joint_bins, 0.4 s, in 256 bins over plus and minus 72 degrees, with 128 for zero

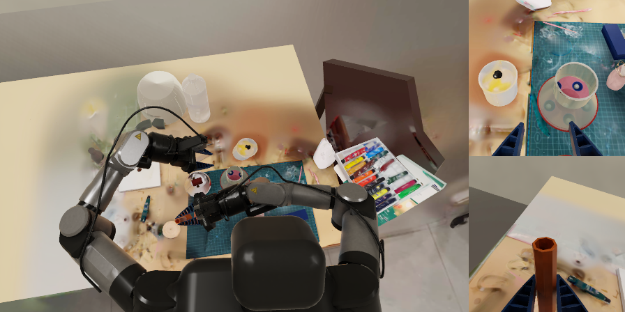R joints -63 -33 72 -97 58 -28 6, 243 211 183, -24 91 -33, 91 33 25, 17. L joints -56 61 -43 -79 -58 -67 -22, 443 116 202, 6 -78 -62, -99 -11 4, 39. Camera 19 37 1217, 39 -1 -92, -3 -100 -1

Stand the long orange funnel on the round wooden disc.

134 153 124 160 118 121 128 0 127 128 127 126 125 130 128 100
